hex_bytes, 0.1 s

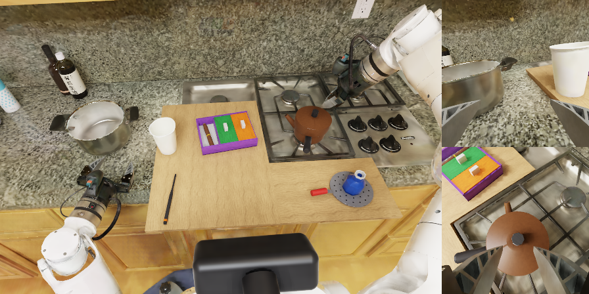R 313 544 636, -40 87 29, 57 -1 82, 39. L -339 647 497, 13 12 98, 98 11 -15, 84. Camera 722, -2 76 65, 100 3 0

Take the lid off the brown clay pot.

8008008008008008008E680080080080080080001D
